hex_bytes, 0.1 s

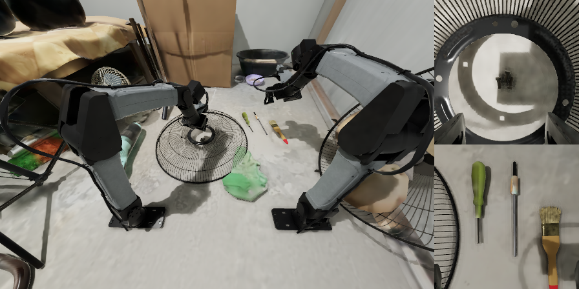R 273 324 522, -11 86 51, 98 0 20, 98. L -99 435 457, 13 94 31, 93 0 -37, 59. Camera 548, -1 78 62, 100 1 0

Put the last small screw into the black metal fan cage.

8008008008008008000007F67FC80080080080063A
